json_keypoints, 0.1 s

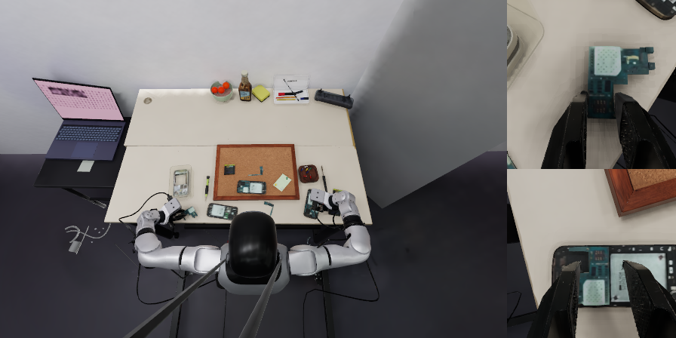R 246 -251 49, 14 52 -84, 97 -26 0, 33. L 210 321 21, 34 -53 -78, -81 -58 4, 20. Camera -46 -2 1002, 44 1 -90, 1 -100 -1
{"right": {"points": [228.8, -313.2, 150.2, 220.4, -243.9, 49.1, 271.4, -257.4, 49.3]}, "left": {"points": [168.9, 384.3, 113.6, 193.7, 309.0, 21.4, 226.0, 332.3, 19.7]}}

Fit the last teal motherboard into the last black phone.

{"right": {"points": [228.7, -313.1, 150.2, 219.6, -243.7, 49.0, 272.0, -257.6, 49.3]}, "left": {"points": [172.8, 383.5, 131.0, 203.2, 308.9, 40.6, 230.4, 328.1, 40.0]}}
